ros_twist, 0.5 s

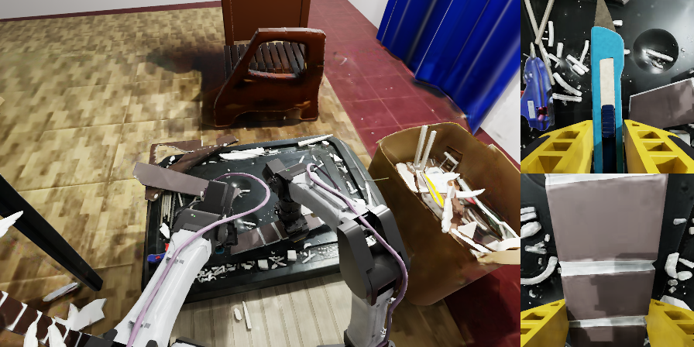R 335 -70 43, 6 -11 -99, -95 -31 -2, 58. L 284 135 108, 40 2 -91, 4 -100 -1, 24. Camera -59 43 785, 63 -4 -78, -6 -100 0

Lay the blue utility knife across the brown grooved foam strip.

right_twist: {linear: {x: 0.001, y: 0.000, z: -0.020}, angular: {x: 0.01, y: 0.00, z: -0.01}}
right_gripper: {position: 0.053}
left_twist: {linear: {x: 0.000, y: 0.001, z: 0.000}, angular: {x: 0.00, y: 0.00, z: 0.01}}
left_gripper: {position: 0.019}
